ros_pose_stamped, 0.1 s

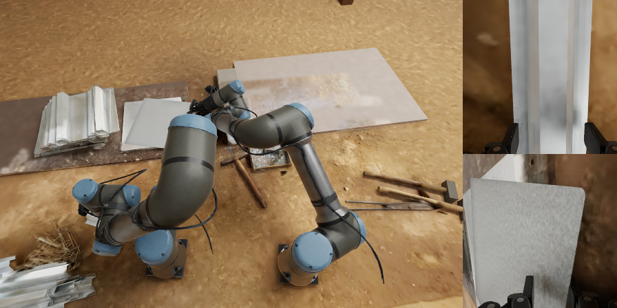R 711 251 29, -8 80 -60, 5 -60 -80, 34. L 122 466 20, 0 1 -100, 97 -23 0, 65. Camera -198 -10 1074, 54 3 -84, 5 -100 0
right_pose: {position: {x: 0.7111, y: 0.2507, z: 0.0288}, orientation: {x: -0.894, y: -0.038, z: 0.024, w: 0.447}}
right_gripper: {position: 0.0336}
left_pose: {position: {x: 0.1224, y: 0.4663, z: 0.0205}, orientation: {x: -0.785, y: -0.619, z: -0.001, w: 0.003}}
left_gripper: {position: 0.0654}

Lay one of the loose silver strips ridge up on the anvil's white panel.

right_pose: {position: {x: 0.7108, y: 0.2531, z: 0.0288}, orientation: {x: -0.894, y: -0.039, z: 0.024, w: 0.446}}
right_gripper: {position: 0.0344}
left_pose: {position: {x: 0.1228, y: 0.4659, z: 0.0199}, orientation: {x: -0.785, y: -0.619, z: 0.000, w: 0.003}}
left_gripper: {position: 0.0656}
